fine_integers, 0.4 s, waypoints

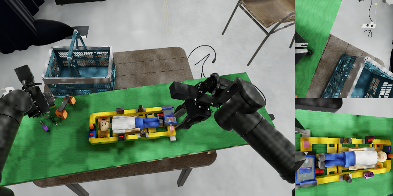R 488 -132 232, 2 51 -86, 100 -6 0, 39. L 667 349 174, 47 18 -87, 36 -93 -1, 3. Camera 143 37 937, 54 -9 -84, -17 -99 0
48807,-13200,23230,-19790,-18697,-5354,3917,66675,34857,17419,-28916,-5351,-7750,296

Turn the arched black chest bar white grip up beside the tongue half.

48812,-13190,23235,-19774,-18696,-5365,4002,65161,33493,22904,-28871,-5411,-7769,0
